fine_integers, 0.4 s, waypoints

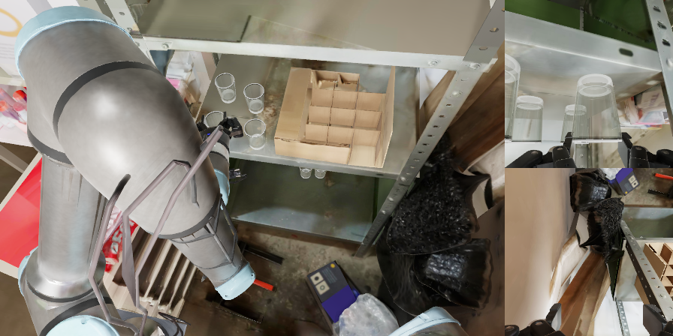R 376 -370 425, 50 0 -87, 0 100 0, 87. L 556 272 76, 86 28 -42, -31 95 0, 52. Camera 72 -1 751, 46 19 -87, 20 -97 -11
37620,-36973,42519,34,26193,6,8694,55552,27161,7584,-3149,19868,2046,5156

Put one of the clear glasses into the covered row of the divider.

37620,-36973,42521,33,26193,5,8692,55735,26885,9243,-3047,19983,1986,1171
